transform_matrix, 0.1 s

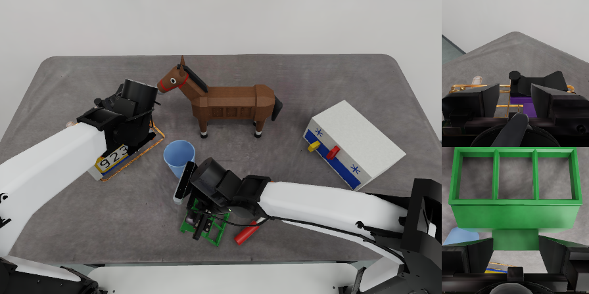R 206 69 71, 20 52 -83, -93 36 0, 56. L 404 283 217, 66 61 -44, 68 -73 1, 42. Camera -5 8 695, 52 -1 -85, -1 -100 0
right matrix: -0.300 -0.933 0.200 0.206 -0.777 0.360 0.516 0.069 -0.553 -0.001 -0.833 0.071; gripper: 0.056
left matrix: 0.310 0.685 0.660 0.404 0.306 -0.729 0.613 0.283 0.900 0.012 -0.435 0.217; gripper: 0.042

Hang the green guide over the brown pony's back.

right matrix: -0.306 -0.930 0.206 0.207 -0.778 0.369 0.508 0.069 -0.548 -0.005 -0.836 0.070; gripper: 0.015
left matrix: 0.301 0.691 0.658 0.403 0.303 -0.723 0.621 0.284 0.904 0.013 -0.427 0.220; gripper: 0.043
